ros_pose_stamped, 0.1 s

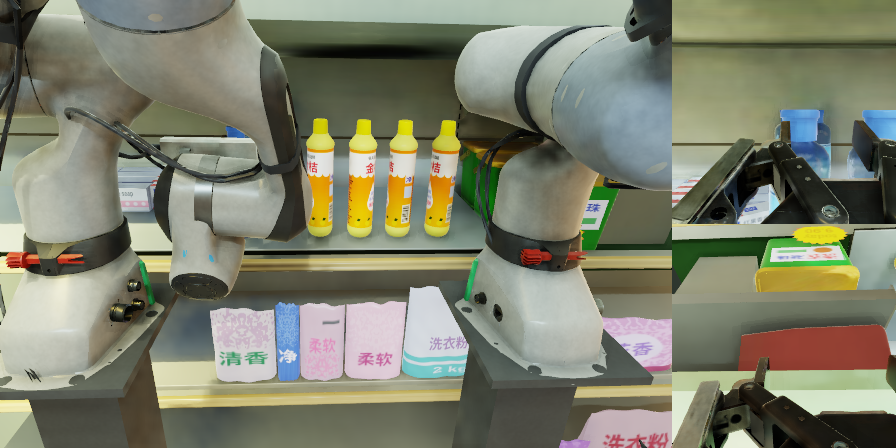R 141 -517 411, 50 -2 -86, 1 100 -1, 88. L 254 131 203, 94 -2 33, -2 -100 1, 52. Camera -533 0 369, 92 -6 -38, -5 -100 2
right_pose: {position: {x: 0.1406, y: -0.5174, z: 0.4109}, orientation: {x: 0.004, y: 0.966, z: -0.008, w: 0.260}}
right_gripper: {position: 0.0880}
left_pose: {position: {x: 0.2541, y: 0.1306, z: 0.2029}, orientation: {x: 0.579, y: -0.001, z: 0.815, w: 0.014}}
left_gripper: {position: 0.0519}

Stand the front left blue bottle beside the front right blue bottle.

left_pose: {position: {x: 0.2341, y: 0.1320, z: 0.2013}, orientation: {x: 0.582, y: 0.003, z: 0.813, w: 0.001}}
left_gripper: {position: 0.0521}
